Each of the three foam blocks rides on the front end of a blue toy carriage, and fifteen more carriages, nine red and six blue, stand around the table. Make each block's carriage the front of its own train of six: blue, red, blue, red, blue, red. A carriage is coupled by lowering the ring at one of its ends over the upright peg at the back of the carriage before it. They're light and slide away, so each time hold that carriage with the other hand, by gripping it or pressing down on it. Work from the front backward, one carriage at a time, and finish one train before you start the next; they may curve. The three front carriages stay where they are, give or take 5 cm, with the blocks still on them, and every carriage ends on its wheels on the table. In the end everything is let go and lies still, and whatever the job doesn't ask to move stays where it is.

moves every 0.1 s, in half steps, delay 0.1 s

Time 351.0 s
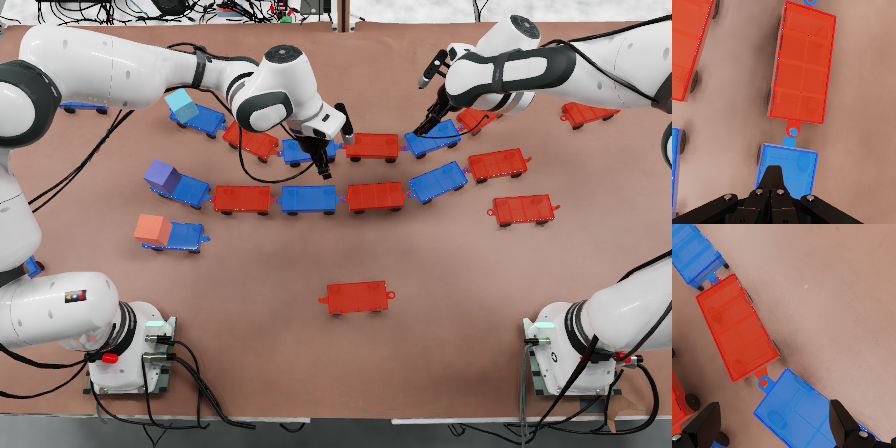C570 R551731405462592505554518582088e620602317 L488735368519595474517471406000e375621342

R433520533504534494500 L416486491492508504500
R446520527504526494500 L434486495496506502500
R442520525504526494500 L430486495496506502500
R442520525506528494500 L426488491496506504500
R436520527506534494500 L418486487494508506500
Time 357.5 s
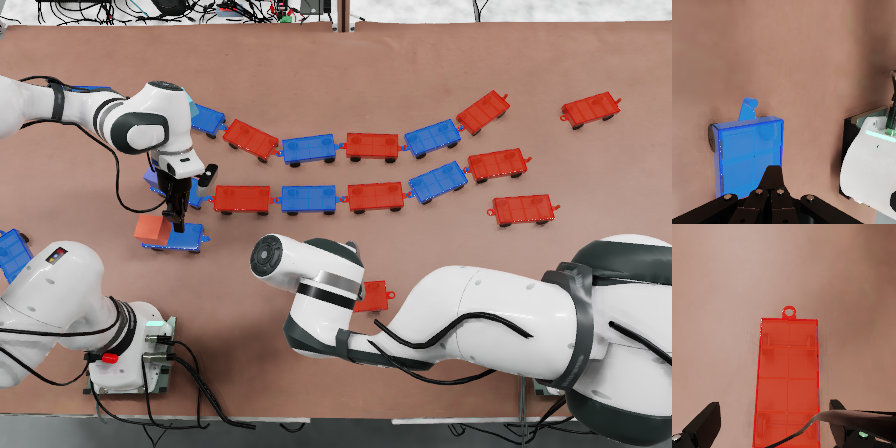C570 R502737295538592500510496401088e574613258 L396739335484579440497439421000e338605317

R506528504510506502500
R500530512512504502500
R496530516512504502500e487528462
R496530518512502502500e485530460
R496530520512500502500
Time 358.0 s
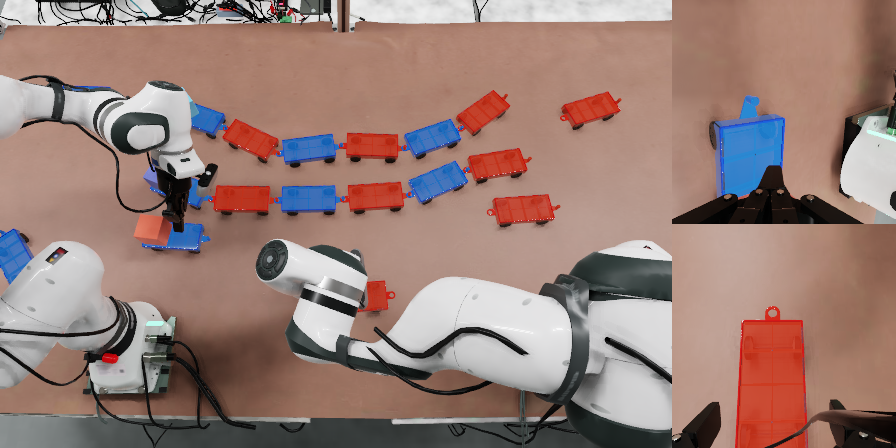C570 R503740292538592498506495400088e574615255 L396739335484579441498440420000e339604317

R496530520512498502500
R494524522510496502500
R494516524510496502500e492520472
R492510524508496504500e494518474
R492506522508496504500
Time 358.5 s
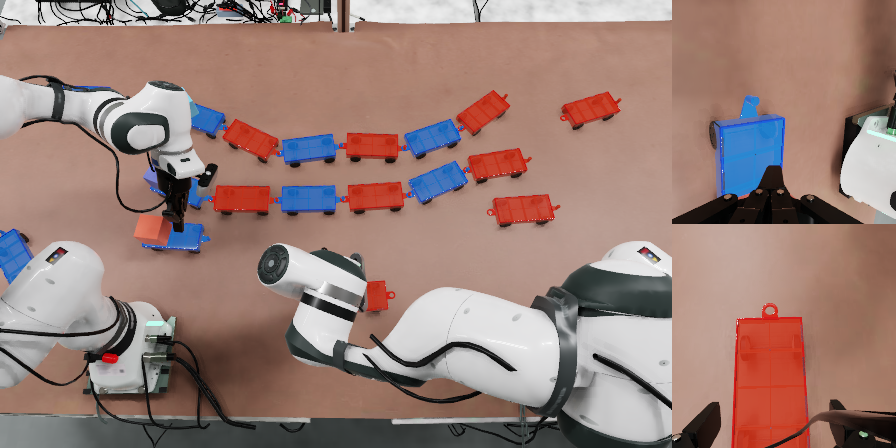C570 R504744292539592498505496400088e573617252 L396739335484579441498440420000e339604317

R492506522510496502500
R494506520510496502500
R494508520510496502500
R494508520510496502500
R494508522508496502500
R494508522508496502500
R494506522510496502500
R494506522510496502500
R494506522510496502500
R496508522510496502500
R494514516510496502500 L502510498
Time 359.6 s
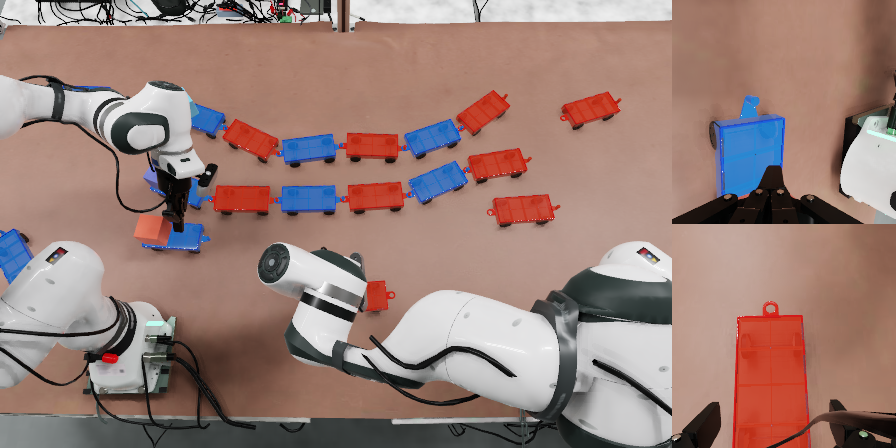C570 R503743292538592498505496400088e572618251 L396739335484579441498440420000e339604317

R494522506508494502500 L502520498
R494526504506496502500 L502526496
R494530506506496502500 L502528496
R494530510506496502500e487532470 L504526496
R494532512506496502500e487534468 L506526498
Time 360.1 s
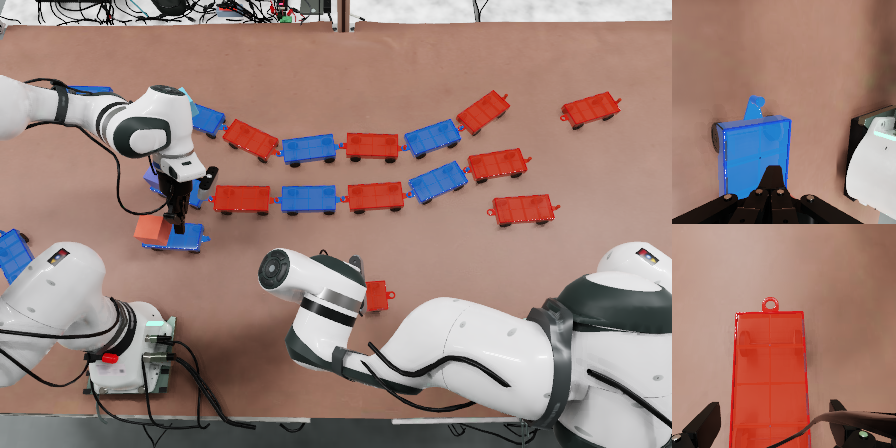C570 R503746291538592500505497400088e572620249 L395743335483579441499440420000e340605318

R494534514506496502500 L506526498
R494536516508496500500 L508524496
R494528516508496500500 L512518496
R492524516506496502500 L514516496
R488522514506496502500 L514514496
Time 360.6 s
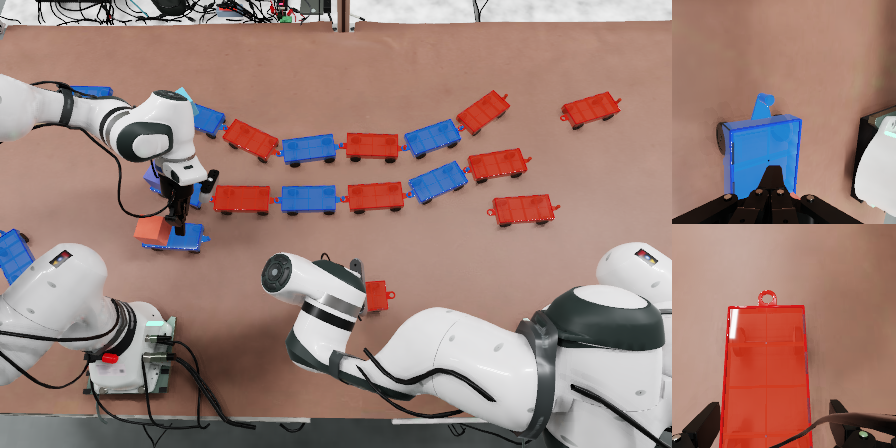C570 R504751291539592500506498400088e570623246 L394746335482579442499441419000e341606320

R488522512506498502500e490530476 L514514496
R490522512504498502500e490532474 L514514496
R490522514506496502500 L514514496
R492520518508496500500 L514518496
R492514516508496500500 L514520496
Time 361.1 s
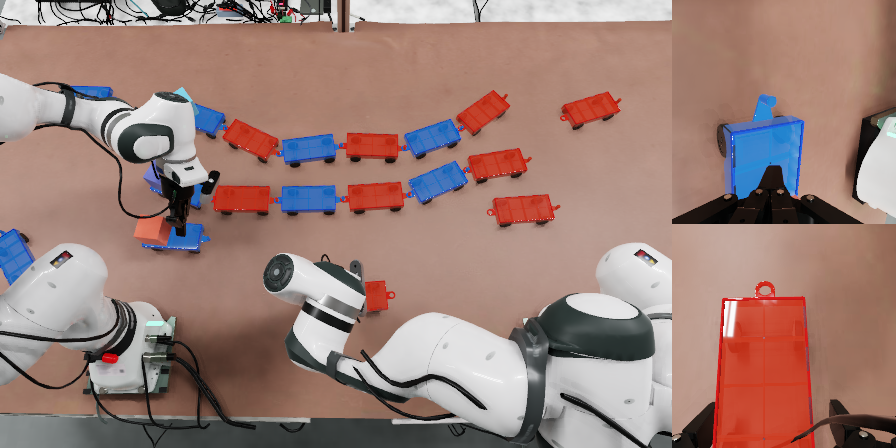C570 R503755291538592499505497400088e569626245 L394747335482579442499441419000e341606321

R492508516506496502500 L514522496
R492504514506496502460 L514522496
R492502514506496502460e498516484 L514522496
R492502514506496502460 L514522496496498496500
R494504514506496502460 L514522496496498494500
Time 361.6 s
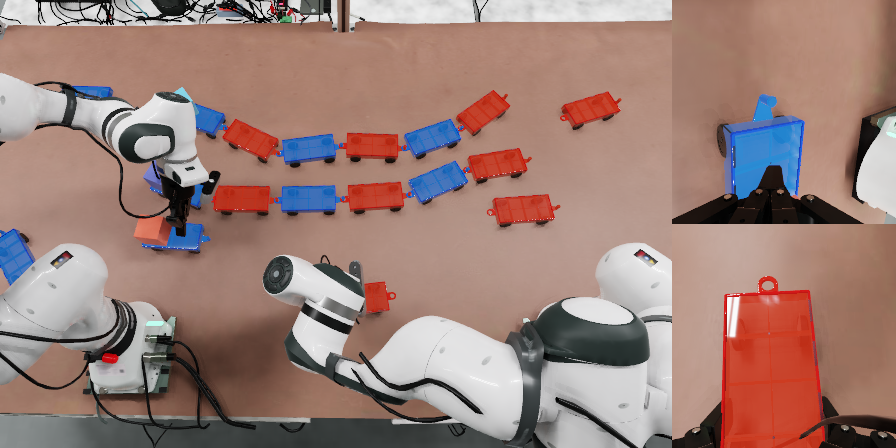C570 R503755291538593500506497400072e568627244 L394747335481579442499441420000e341606321

R496506516506496500460 L514522496496498494500
R498504516506498500460 L514522496496498494500
R496504516506498500490 L514522496496498494500
R496504516506498500490 L514522496496498494500
R496504516506496500490 L514522496498498494500
R496504516506496500490 L514522496498498494500
R496504516506496500490 L514522496498498494500
R496504516506498500490 L514522496498498494500
R496504516506498500490 L514522496498498494500
R496504514506498500490 L514522496498498494500
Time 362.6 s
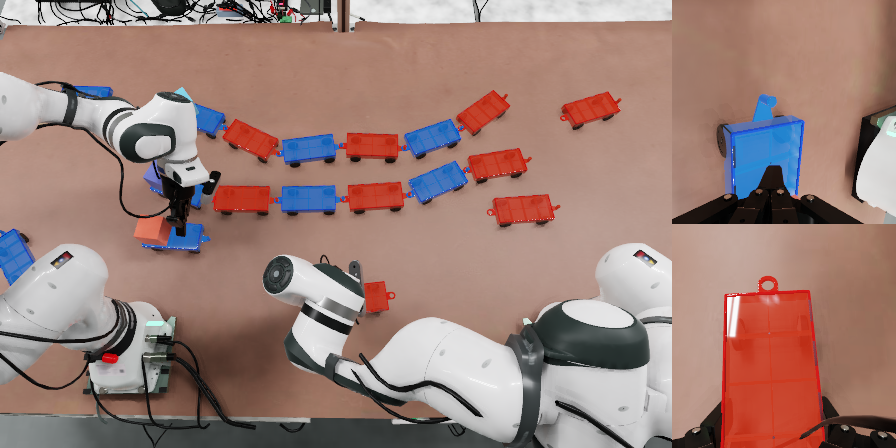C570 R503756291538593500506498400072e568628243 L394747335481579442499440420000e342606322

R496502510506498500490 L514522496498498494500
R498502510 L514522496498498494500
R498502510 L514522496498498494500
R498504510 L514522496498498494500
R498504510 L514522496498498494500
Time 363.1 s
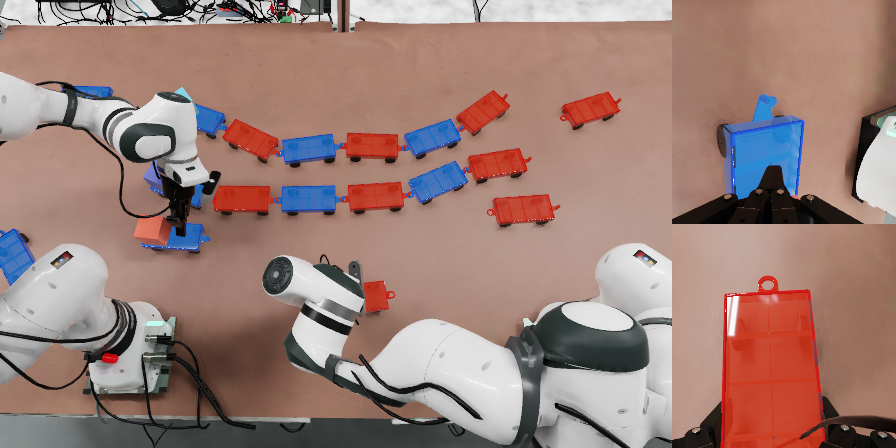C570 R503756292538593501506498400072e568628243 L394747335481579442499440420000e342606322

R498504510 L514522496498498494500
R498504510 L514522496498498494500
R498504510 L514522496498498494500
R498504510 L514522496498498494500
R498504508 L514522496498498494500
R498504506 L514522496498498494500
R498504504 L514522496498498494500
R500504504 L514522496498498494500
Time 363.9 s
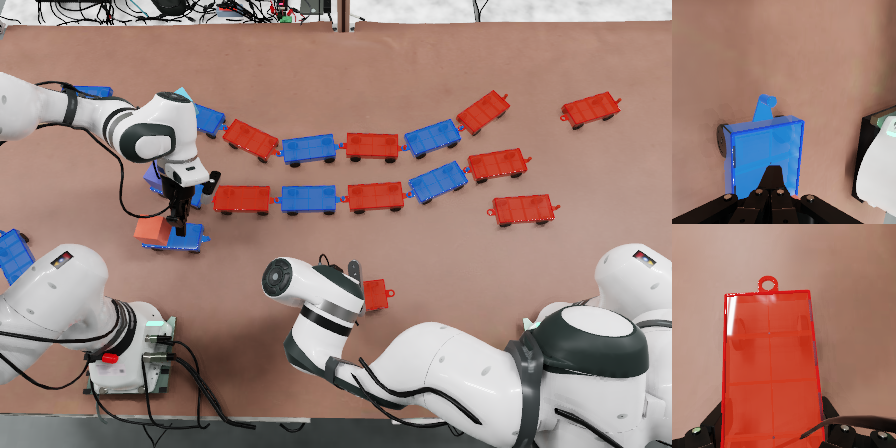C570 R502755293538593503507500400072e568629242 L394747335481579442499440420000e342606322

R500504502 L514522496498498494500
R500504502 L514522496498498494500
R500504502 L514522496498498494500
R500504502 L514522496498498494500
R500504502 L514522496498498494500
R500504502 L514522496498498494500
R500504502 L514522496498498494500
R500504502 L514522496498498494500
R500486502 L514522496498498494500
R502466500 L514522496498498494500
R500438500 L514522496498498494500
R500408496498498500490 L514522496498498494500
R504414490 L514522496498498494500
R500400488496488498490 L514522496498498494500
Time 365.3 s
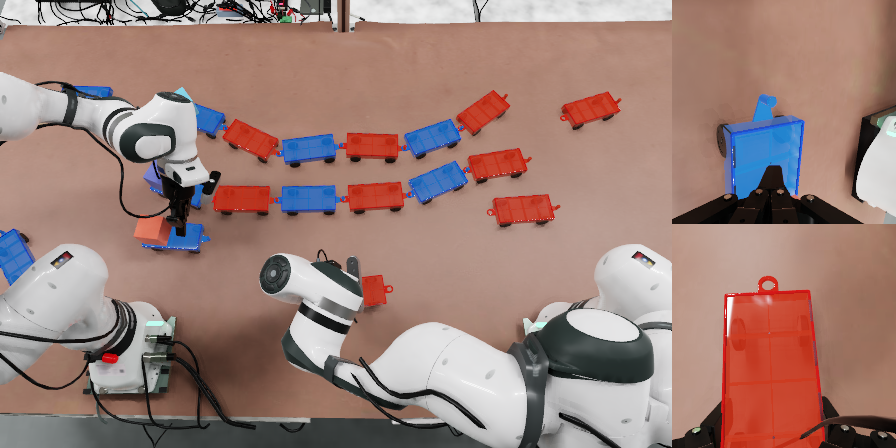C570 R500750295536593504506502400072e569628241 L394747335481579442499440420000e342606322

R496392492496478496490e534446511 L514522496498498494500
R492386494494472496490e532446513 L514522496498498494500
R480396498494464496490 L514522496498498494500
R472408504496456496490 L514522496498498494500
R464430509496450494490 L514522496498498494500
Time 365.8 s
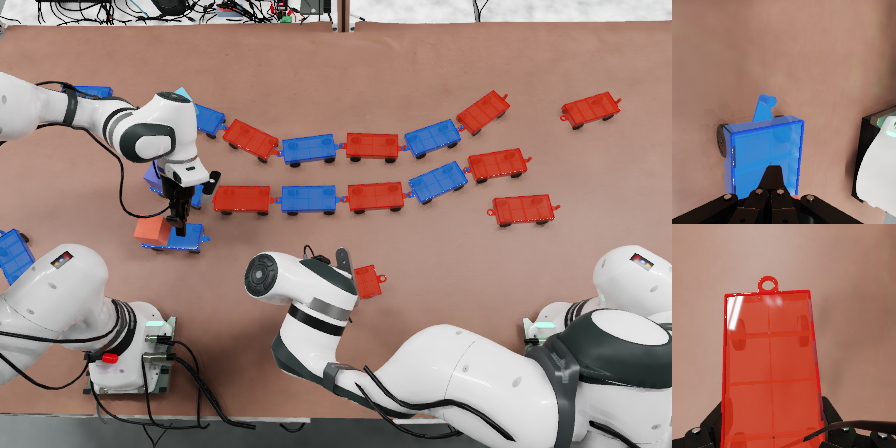C570 R496737296535593510522502402072e572624240 L394747335481579442499440420000e342606322

R462446513496446494490 L514522496498498494500
R458460515496446494490 L514522496498498494500
R454472521498444496490 L514522496498498494500
R448478525500444496490 L514522496498498494500
R444482529500444498490 L514522496498498494500
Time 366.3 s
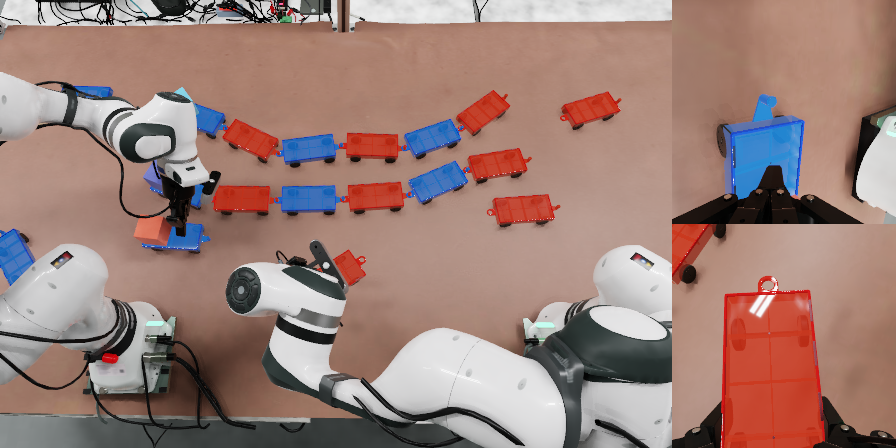C570 R486732298530593521556501417072e571625242 L394747335481579442499440420000e342606322

R442482529500444498490 L514522496498498494500
R440480529500444498490 L514522496498498494500
R440478529500444498490 L514522496498498494500
R440478527502444498490 L514522496498498494500
R438476525502444498490 L514522496498498494500
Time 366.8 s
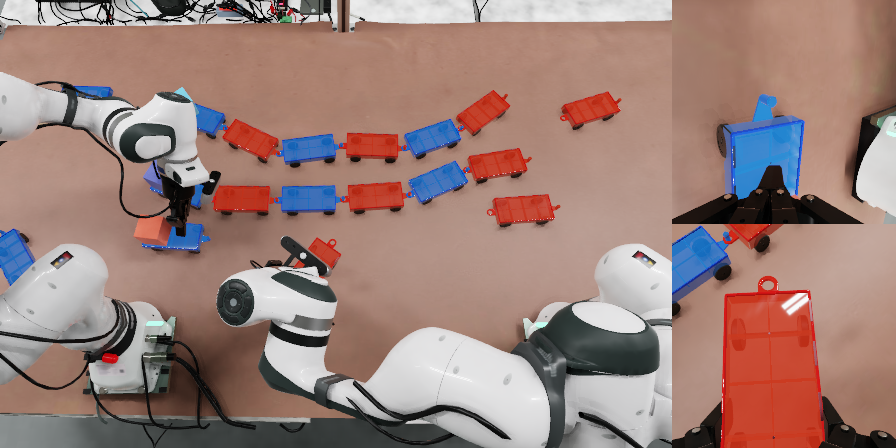C570 R475733302521593531582500443072e568627244 L394747335481579442499440420000e342606322

R438476525500446498490e493488538 L514522496498498494500
R438476525500446498490e493486542 L514522496498498494500
R436474525500446500490 L514522496498498494500
R436472525500444500490 L514522496498498494500
R436468523500444500490 L514522496498498494500
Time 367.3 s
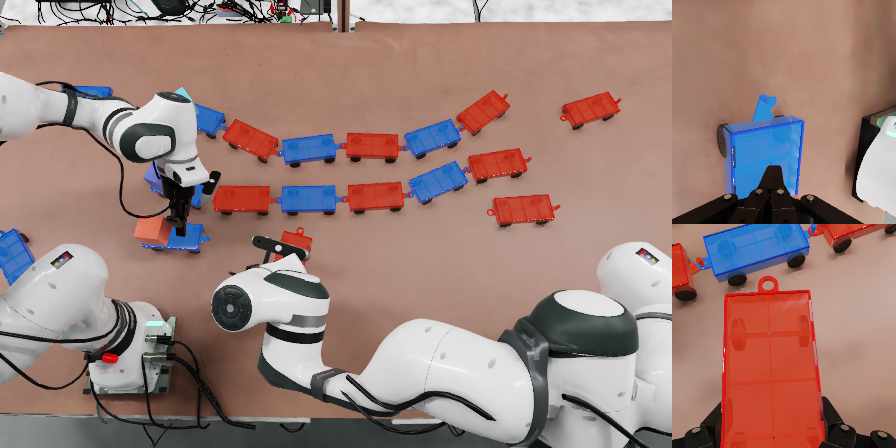C570 R464734306510592537597500475072e566629247 L394747335481579442499440420000e342606322

R436468521500444500490 L514522496498498494500
R436468521498444500490 L514522496498498494500
R434468521500444502490 L514522496498498494500
R434468523500444502490 L514522496498498494500
R432466521500444502490 L514522496498498494500
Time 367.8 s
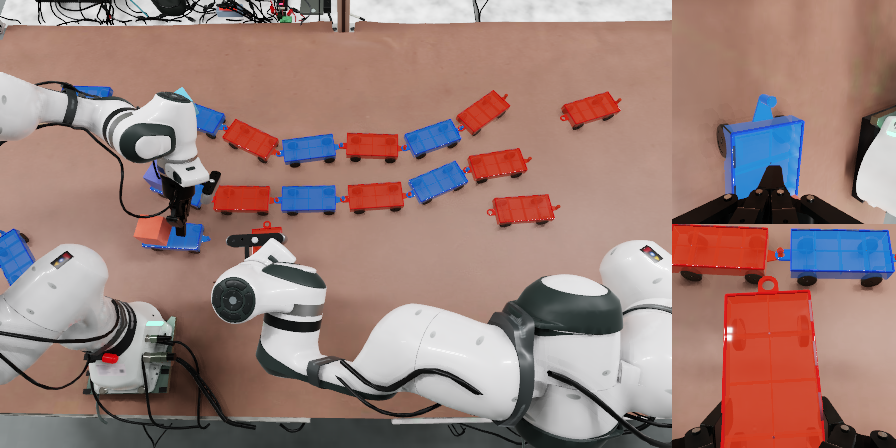C570 R453734310497593537599499511072e564630253 L394747335481579442499440420000e342606322

R432466521500444502490 L514522496498498494500
R430464521500444502490 L514522496498498494500
R428464521500444502490 L514522496498498494500
R426468521500444502490 L514522496498498494500
R426470519502444504490 L514522496498498494500
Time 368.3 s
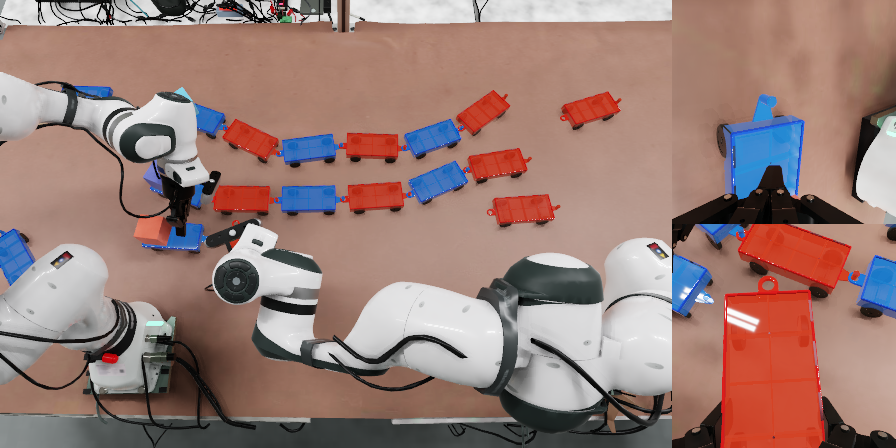C570 R443735313485593533589499545072e561632260 L394747335481579442499440420000e342606322

R424484519502444504490 L514522496498498494500
R424496519502446504490 L514522496498498494500
R438490515502460504490 L514522496498498494500
R450494511500474506490 L514522496498498494500
R460494505500484506490 L514522496498498494500
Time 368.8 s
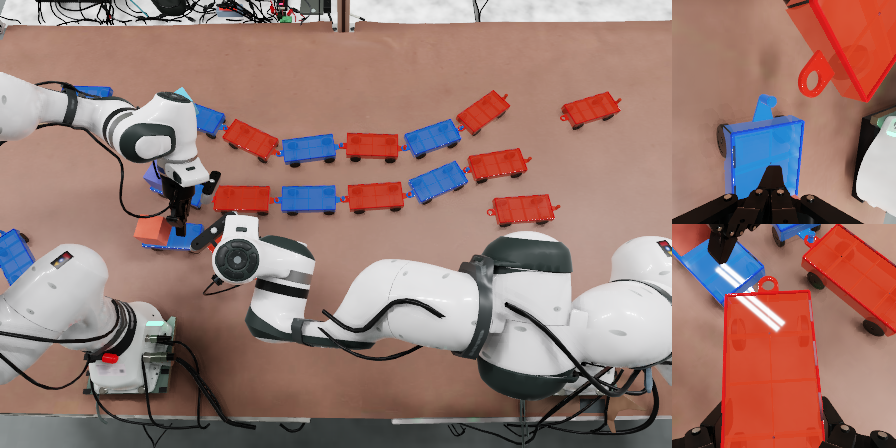C570 R435741317477593527572498569072e558638268 L394747335481579442499440420000e342606322

R466492499500490506490 L514522496498498494500
R470488497500492506490 L514522496498498494500
R472482498500492506490 L514522496498498494500
R472470498500494508490 L514522496498498494500
R474466500498496508490 L514522496498498494500
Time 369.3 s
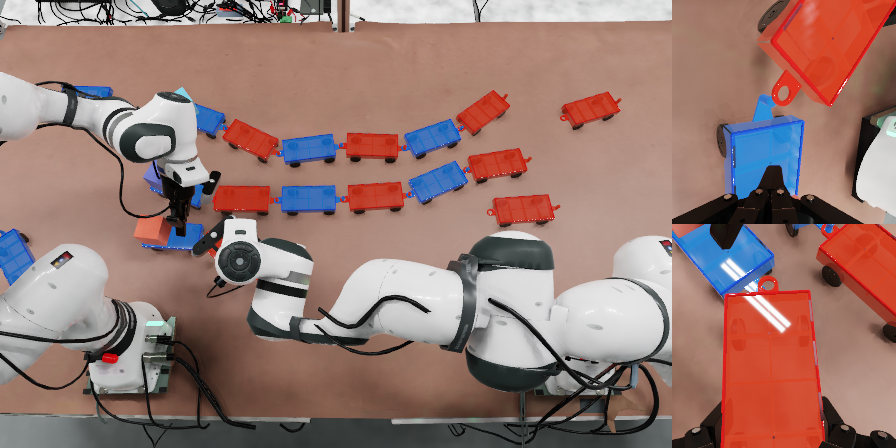C570 R433748317476593527570497572072e556643269 L394747335481579442499440420000e342606322

R476464500498496506490 L514522496498498494500
R476466498498498506490 L514522496498498494500
R476470498498498506490 L514522496498498494500
R476470498498498506490 L514522496498498494500
R476466498498498508490 L514522496498498494500
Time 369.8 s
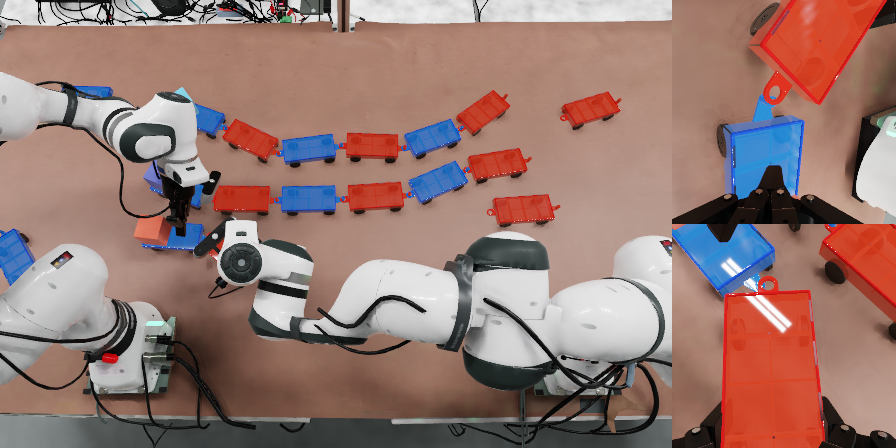C570 R433751317476593527569497572072e555644270 L394747335481579442499440420000e342606322

R476460498498498508490 L514522496498498494500
R476456498498498508490 L514522496498498494500
R478454496498498506490 L514522496498498494500
R478454496498498506490 L514522496498498494500
R478454496498498506490 L514522496498498494500
R478454496498498506490 L514522496498498494500
R478454496498498506490 L514522496498498494500
R478454496498498506490 L514522496498498494500
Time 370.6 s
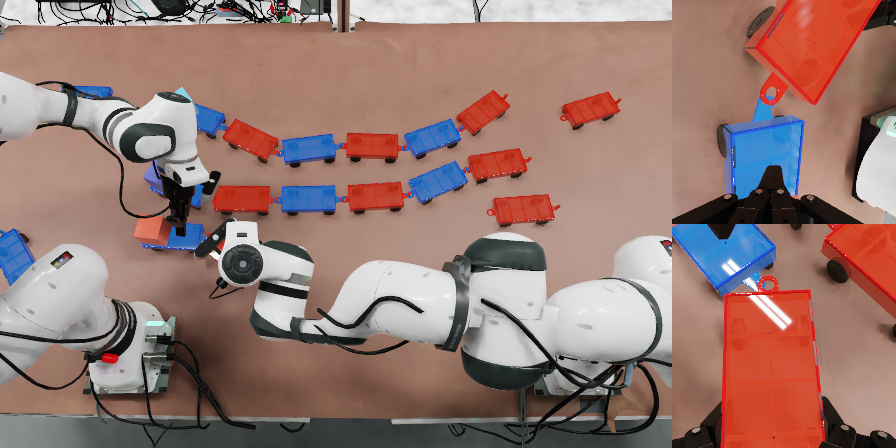C570 R433752317475593527569497573072e555645270 L394747335481579442499440420000e342606322

R484458498 L514522496498498494500
R492468500 L514522496498498494500
R502478500 L514522496498498494500
R506488500 L514522496498498494500
R508492498 L514522496498498494500
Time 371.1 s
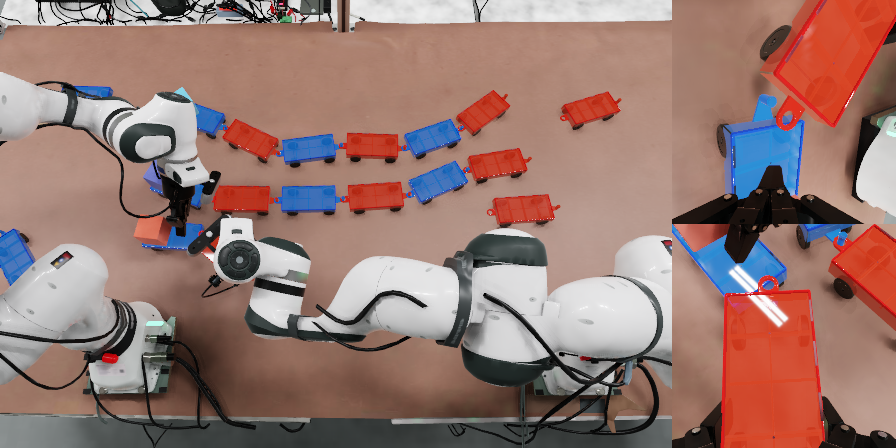C570 R429747317472592526569500573072e555645271 L394747335481579442499440420000e342606322

R508492498 L514522496498498494500
R508492498 L514522496498498494500
R508492498 L514522496498498494500
R508490500 L514522496498498494500
R508492498 L514522496498498494500
R508492500 L514522496498498494500
R510494500 L514522496498498494500
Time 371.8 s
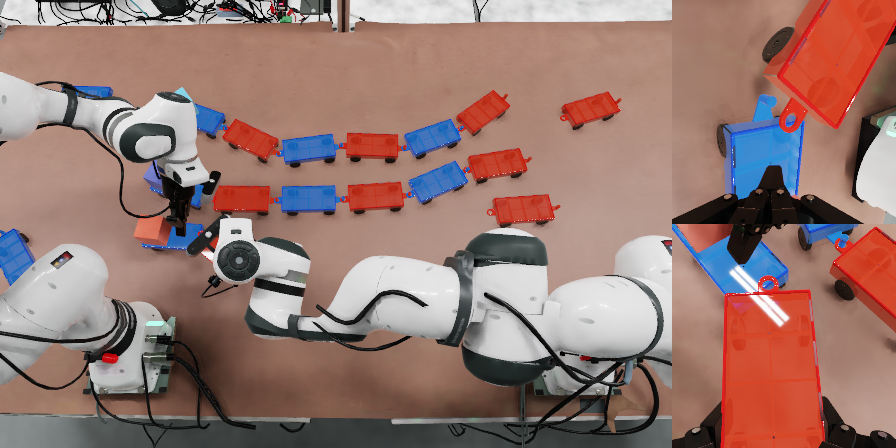C570 R429747317472592526568500573072e555644271 L394747335481579442499440420000e342606322

R510496500 L514522496498498494500
R510498498 L514522496498498494500
R510498498 L514522496498498494500
R512504498 L514522496498498494500
R514510498 L514522496498498494500
R514514500 L514522496498498494500
R514516500 L514522496498498494500
R512516502 L514522496498498494500
R508516502 L514522496498498494500
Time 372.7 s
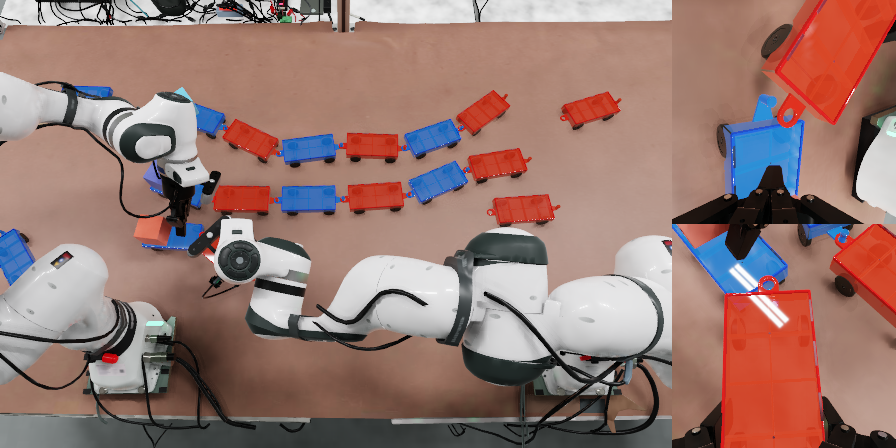C570 R430748316472593526568500573072e555644271 L394747335481579442499440420000e342606322

R506516502 L514522496498498494500
R504516502 L514522496498498494500
R504516502 L514522496498498494500
R504514504 L514522496498498494500
R502514504 L514522496498498494500
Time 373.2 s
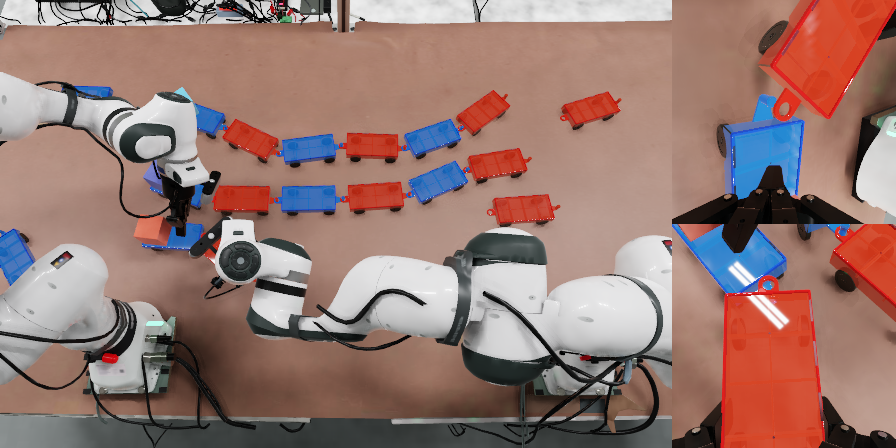C570 R430749316473593525568500573072e555645271 L394747335481579442499440420000e342606322

R502516504 L514522496498498494500
R502516504 L514522496498498494500
R500516504 L514522496498498494500
R500516504 L514522496498498494500
R500514504 L514522496498498494500
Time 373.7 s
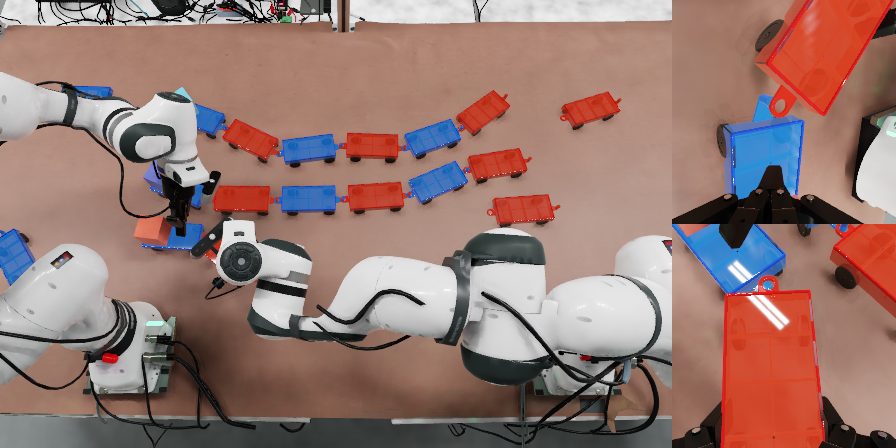C570 R431750316473593525568500573072e555645271 L394747335481579442499440420000e342606322

R500512504 L514522496498498494500
R500512504 L514522496498498494500
R500512504 L514522496498498494500
R500512504 L514522496498498494500
R498512504 L514522496498498494500
R498512502 L514522496498498494500
R500512502 L514522496498498494500
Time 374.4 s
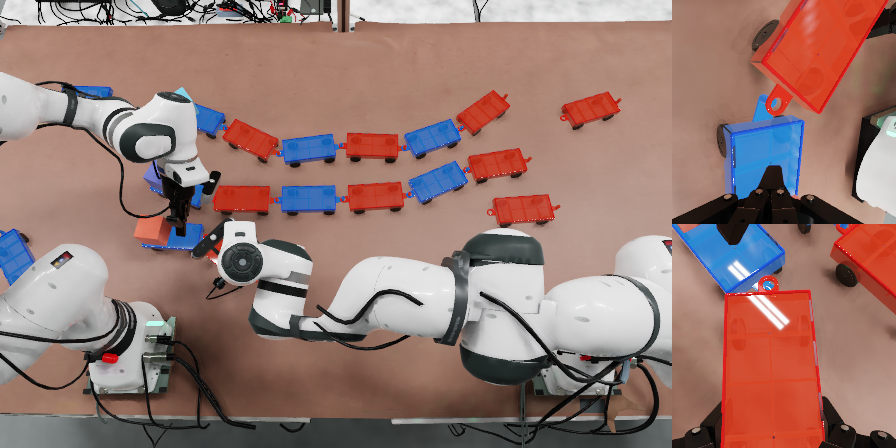C570 R431752316473593526568500573072e555646272 L394747335481579442499440420000e342606322

R498510502 L514522496498498494500
R498508502 L514522496498498494500
R498508502 L514522496498498494500
R498508502 L514522496498498494500
R498510502 L514522496498498494500
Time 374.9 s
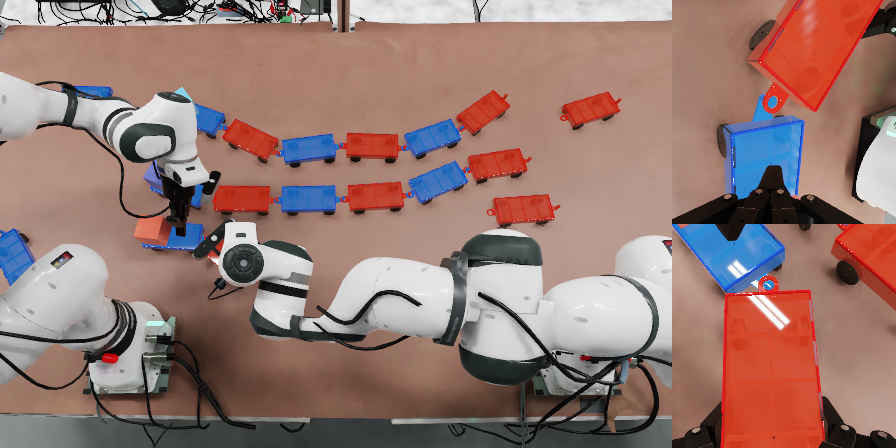C570 R431753316473593526568499573072e555646272 L394747335481579442499440420000e342606322

R498510502 L514522496498498494500
R498512502 L514522496498498494500
R498512502 L514522496498498494500
R496512502 L514522496498498494500
R496510502 L514522496498498494500
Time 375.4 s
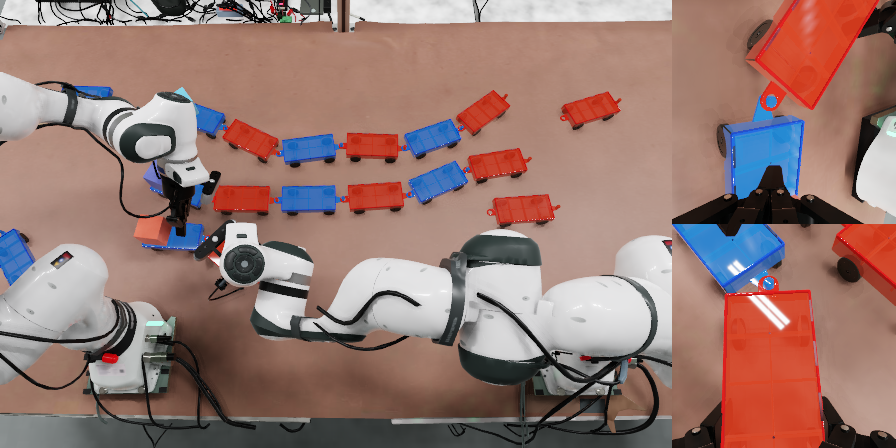C570 R431754316473593526568499574072e554647272 L394747335481579442499440420000e342606322

R496508502 L514522496498498494500
R496506502 L514522496498498494500
R496504502 L514522496498498494500
R496504502 L514522496498498494500
R496504502 L514522496498498494500
R496504502 L514522496498498494500
R496504502 L514522496498498494500
R496502502 L514522496498498494500
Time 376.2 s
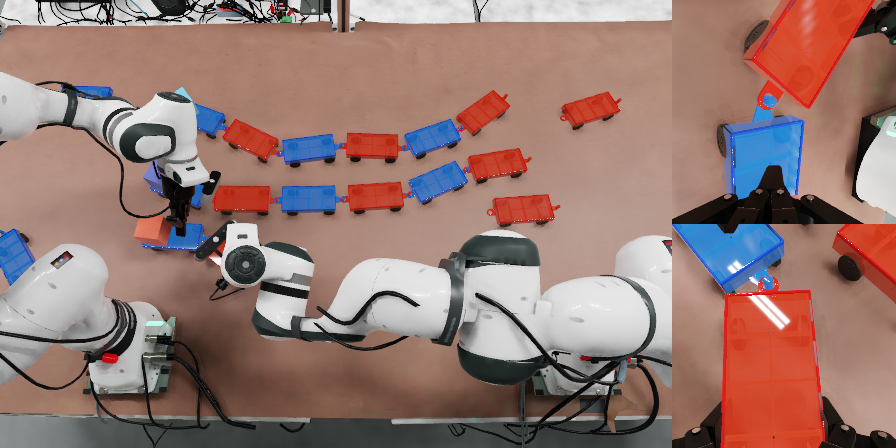C570 R431755317473593526568499574072e554648272 L394747335481579442499440420000e342606322

L514522496498498494500
R496498500 L514522496498498494500
R496498500 L514522496498498494500
L514522496498498494500
L514522496498498494500
L514522496498498494500
R498500500498502500517 L514522496498498494500
R498500500498502500517 L514522496498498494500
R500500500498502500517 L514522496498498494500
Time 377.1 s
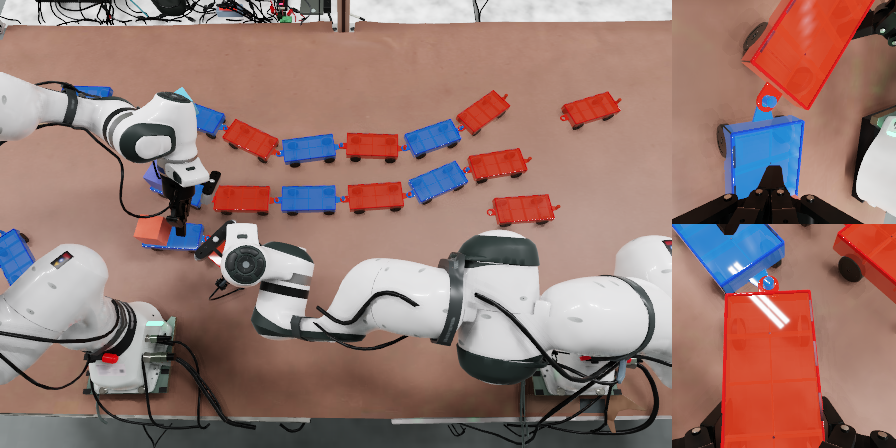C570 R431755317473593526568500573075e554648272 L394747335481579442499440420000e342606322

R500500498500502500514 L514522496498498494500
L514522496498498494500
L514522496498498494500
L514522496498498494500
L514522496498498494500
L514522496498498494500
L514522496498498494500
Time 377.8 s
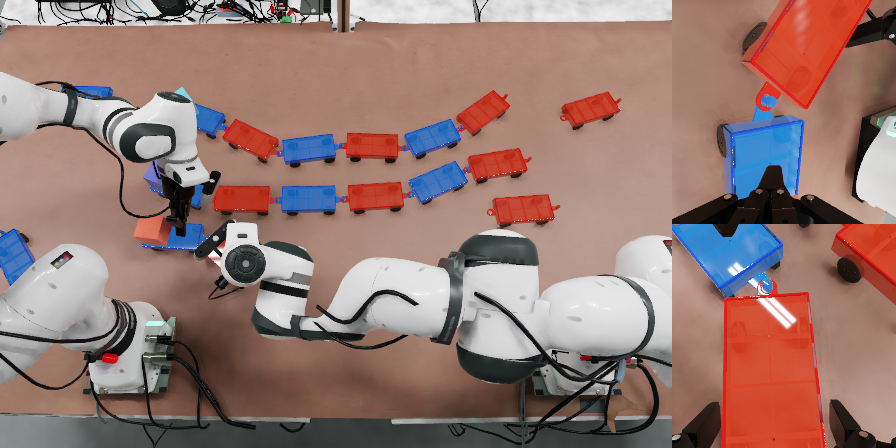C570 R431755317472593526568500573089e554648272 L394747335481579442499440420000e342606322

L514522496498498494500
R502486498 L514510506498498494500
R502470500 L514498514498498494500
R502440502 L514470522498498494500
R506414504 L513442530498498494500
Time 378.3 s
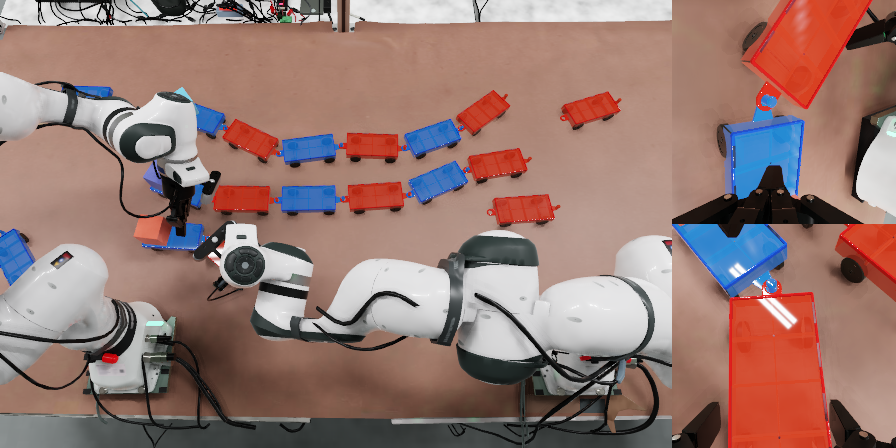C570 R429753316471592526568501573089e555646272 L394747336481579442499441419000e341606320

R542394513498496494500 L508396528496496494500
R580384523496492490500 L500358520494494494500
R611408530494488488500 L484354520496492496540
R633434530492484486500 L470368523498490498540
R638458524492482486500 L464384523498488498540
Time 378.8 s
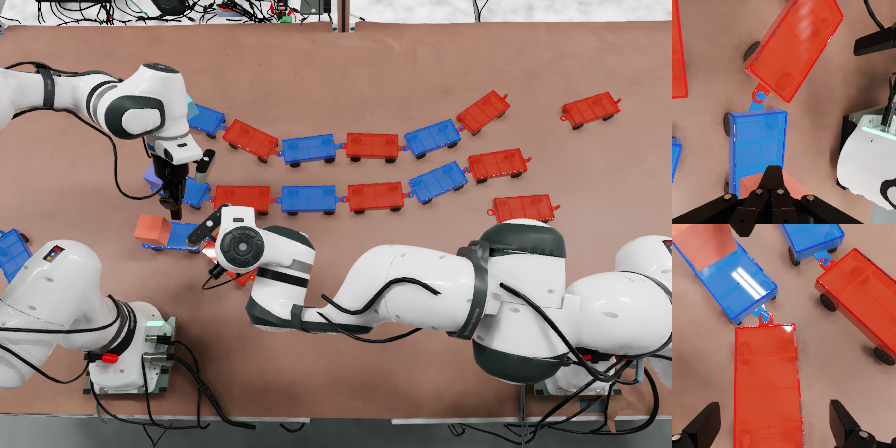C570 R435736322472593525567500574089e559635273 L395728342485581443501443418014e338602312

R614476510492484490500 L474414514496492498540
R608484504492484492500 L468432529496486496540
R606486504492482492500 L461444543498480496540
R612484510492482492500 L451444557500474496535
R594482506492484494500 L461450545500478496521
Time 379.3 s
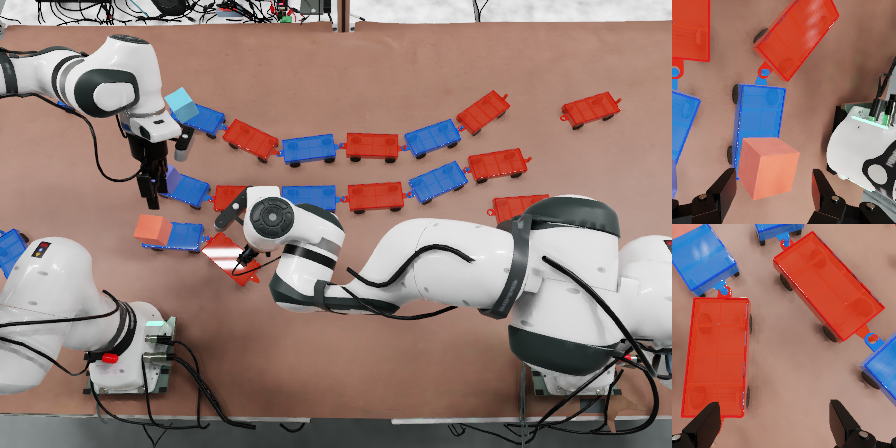C570 R452734327477595521562498579089e567621275 L388718349489582444510445417080e336599304

R596478506492484494500 L457458549500476498509
R600478506490482494500 L453466553500474498500
R608480508490480494500 L445472561500470500500
R594482504492484496500 L453474551500474500500
R596480504492484496500 L451476553500472500500
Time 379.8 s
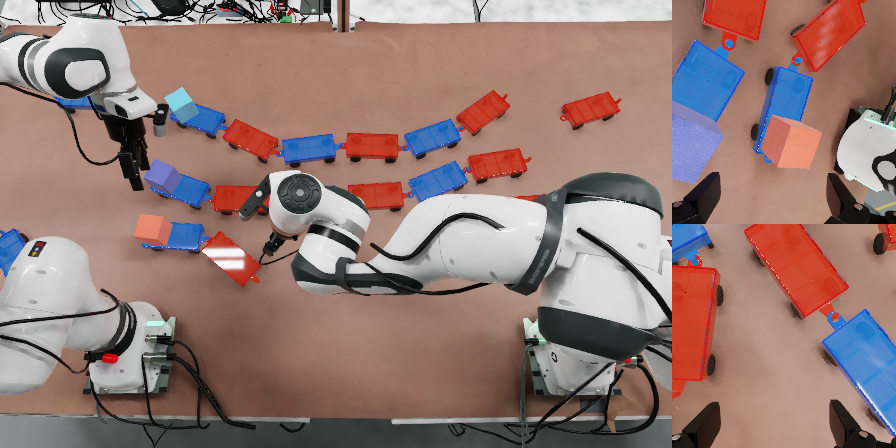C570 R466732332480597517557498582089e574613279 L378716359497585447522449417089e334599302

R600478502492482496500 L451476557502470500500
R608478504490480496500e574440527 L443478563504466502500
R590480500492484498500 L457478551502472500500
R594478502492484496500 L459480553504470502500
R598476504494482496500 L459482553504468502500
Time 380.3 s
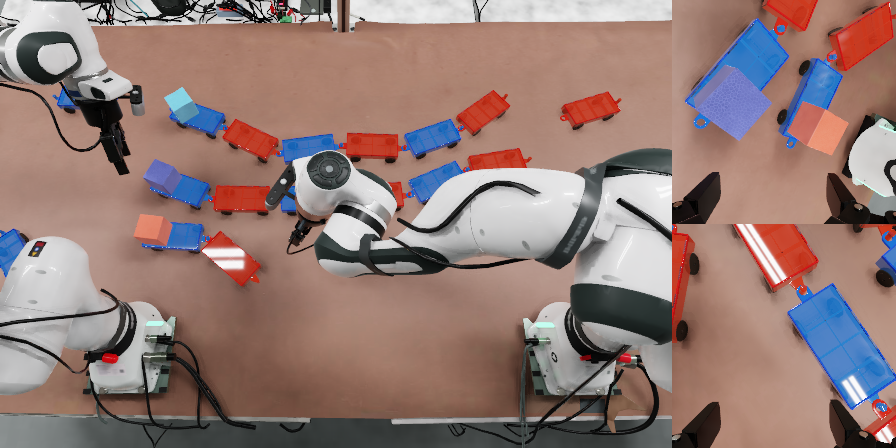C570 R480731337482598512552499586089e582606282 L368715369504586450537452420089e332600302

R608478506494480494500 L453484559504464502500
R592480500494482496500 L463484547504472500500
R596478500494482494500 L461484545504470500500
R600476500492482494500 L459482543504468502500
R610476504492480492500 L451484545504464502500
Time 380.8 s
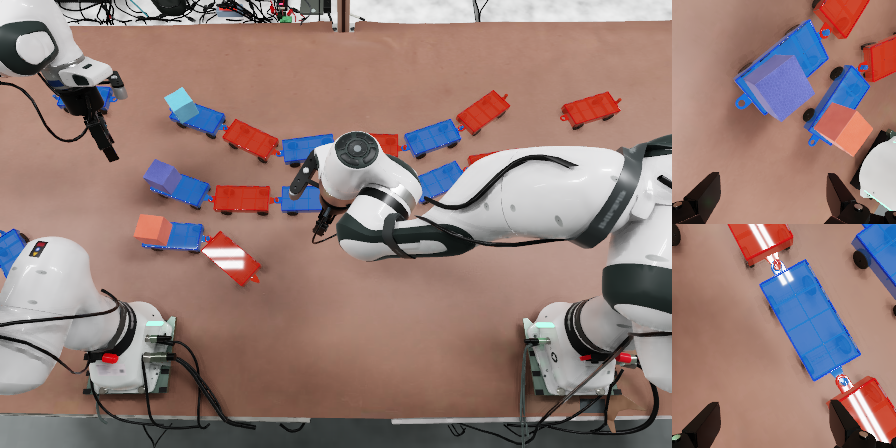C570 R492729341484598510546498589089e588602285 L360715377509589455550457425089e331601303

R594478500494482494500 L463484535502472500500
R598476502494482494500 L461484533502470500500
R602474502494482494500 L461484531502468502500
R612474506494480492500 L455486533502464502500
R594476502494484494500 L464486525502472500500
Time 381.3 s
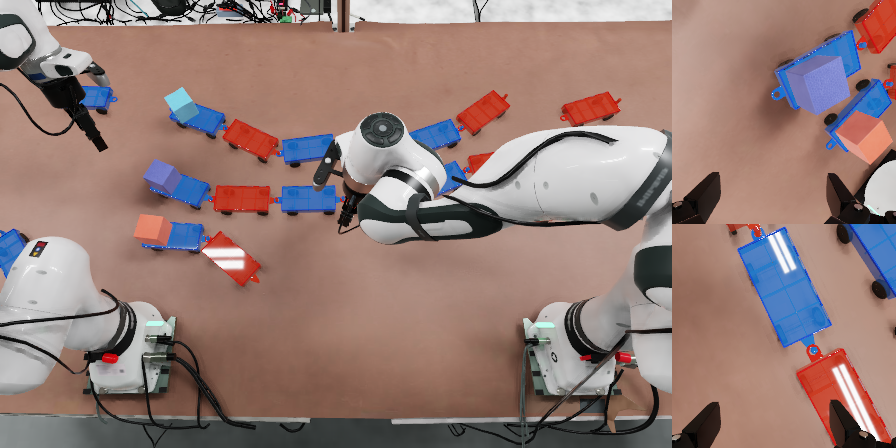C570 R506727346488599506540499592089e596598286 L350715383513591460564462434089e330602302

R596476502494484494500 L460486519502470500500
R598476500494482494500 L458486517502468502500
R608476504494480492500 L450486515502464502500
R590478498494482494500 L460486509502470500500
R594476500494482496500 L458486503502470500500e516486488
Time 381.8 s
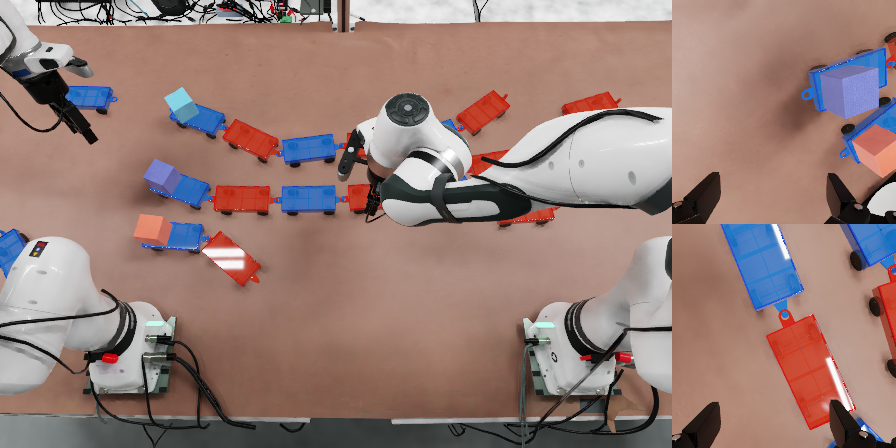C570 R522724352494600504534499594089e604594287 L341715388516592465577467446089e329602302

R596476500494482496500 L454486497502468502500e520482484
R606476504494480494500 L446486493502464504500
R590478496496482496500 L458486491500470502500
R590476496494482496500 L448488481500464504500
R594476496494482496500 L438490473502456506500
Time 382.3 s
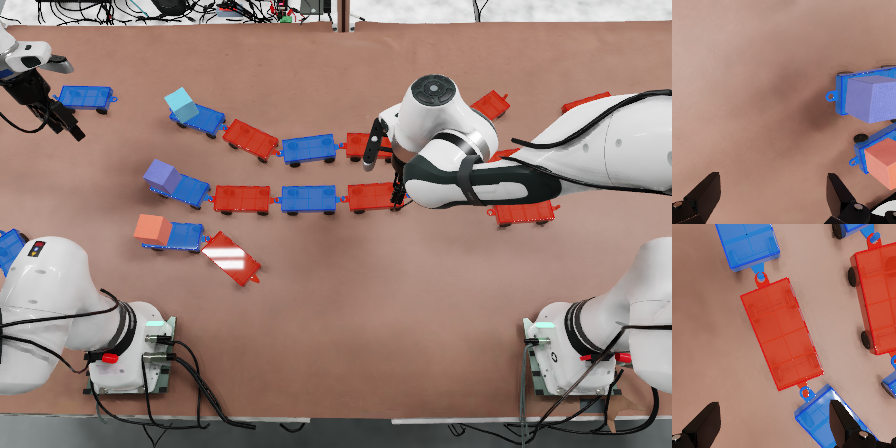C570 R536722357498600503528498596089e611592287 L332714389517594470587471459089e331600299

R576480491494484498500 L450492475502464504500
R566482489496486498500 L443494459500460506500
R558484485496486498500 L439496447498456508500
R546486481496486500500 L455496455498462506500
R534488479494488502500 L449496443498462506500
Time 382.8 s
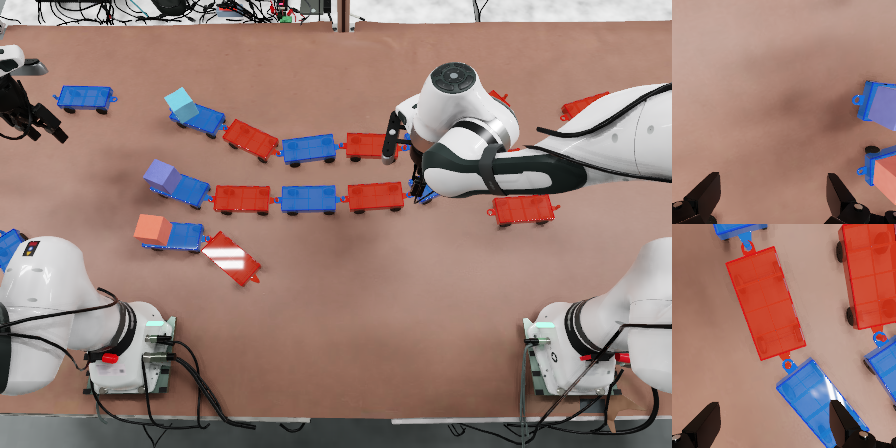C570 R546720359501600502524498597089e616590287 L320714384518595476595477480089e335597295

R526490478496490502500 L447494435498458508500
R522492476496490502500 L453496439498462506500
R520492476496490502500 L451494429498460508500
R520492476496490502500 L453494425498460508500e592468492
R518492476496492502500 L455494425496462508500
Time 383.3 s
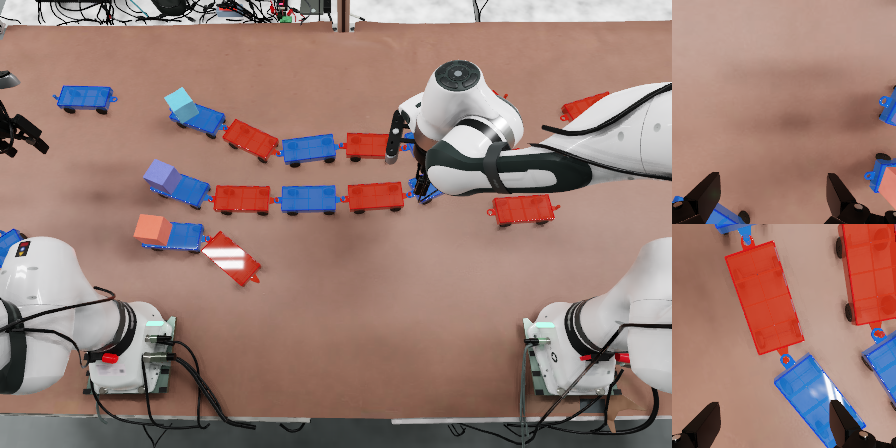C570 R547719360501600502523498597089e617590287 L311714376518596479598481499089e342593292

R518492476496492502500 L453496417496462510500
R518492476496492502500 L453496413496462510500
R518492476496492502500 L450496411496462510500
R518492476496492502500 L448496405496464510500
R516492478496492502500 L450494405496466508500
